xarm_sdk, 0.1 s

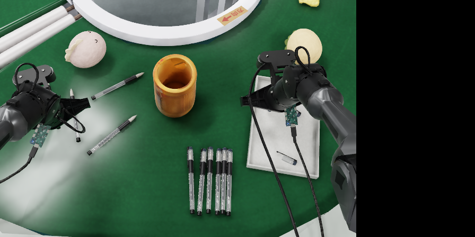R 463 -234 30, 30 4 -95, -13 99 0, 12. L 420 253 30, 33 13 -94, -35 94 0, 5. Camera 7 -9 850, 45 -1 -89, 0 -100 2
right.set_servo_cartesian([463.0, -234.5, 29.8, 179.7, 17.8, -172.9])
right.set_gripper_position(126)
left.set_servo_cartesian([419.8, 253.2, 29.8, 179.7, 20.7, -159.5])
left.set_gripper_position(52)

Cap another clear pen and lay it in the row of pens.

right.set_servo_cartesian([441.8, -213.8, 55.0, 180.4, 18.3, -165.2])
right.set_gripper_position(0)
left.set_servo_cartesian([402.3, 250.8, 55.7, 179.2, 22.2, -164.6])
left.set_gripper_position(0)
